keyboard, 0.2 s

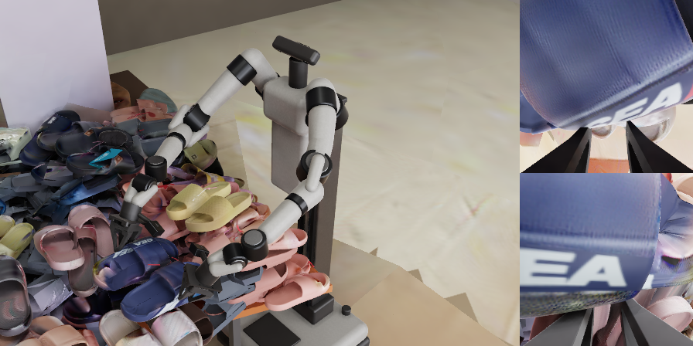R -392 1113 1253, -30 82 -49, -36 -57 -74, 21. L -194 1148 1101, -59 81 1, 78 56 29, 28. Base. Camera 1382, 0 56 83, 100 0 0

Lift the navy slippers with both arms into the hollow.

R> d7 r18 w13 q1 l1 L> d3 r15 w7 k2 e1 j3 z2
